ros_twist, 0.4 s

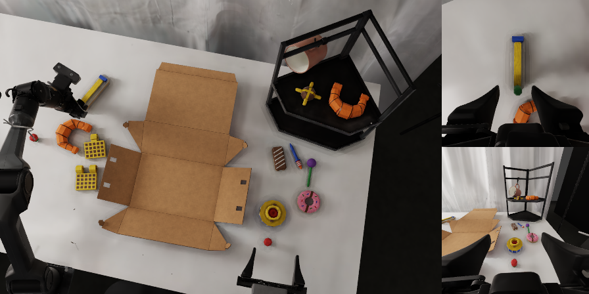R 183 -286 183, 99 4 -17, 4 -100 2, 100. L 512 369 55, 31 -12 -94, -38 -92 -1, 66. Camera 122 -165 1272, 27 6 -96, 21 -98 0

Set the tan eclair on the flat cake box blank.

right_twist: {linear: {x: 0.000, y: 0.000, z: 0.000}, angular: {x: 0.00, y: 0.00, z: 0.00}}
right_gripper: {position: 0.100}
left_twist: {linear: {x: 0.014, y: -0.011, z: -0.042}, angular: {x: 0.00, y: 0.00, z: 0.00}}
left_gripper: {position: 0.065}
